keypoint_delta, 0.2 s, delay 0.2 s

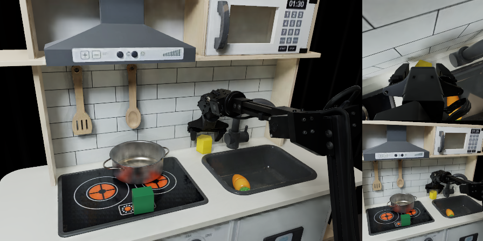R 75 308 666, -4 81 58, 100 2 5, 51. Camera 356, 2 37 93, 100 -4 0

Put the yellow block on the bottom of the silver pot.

R499514500544504498460502494
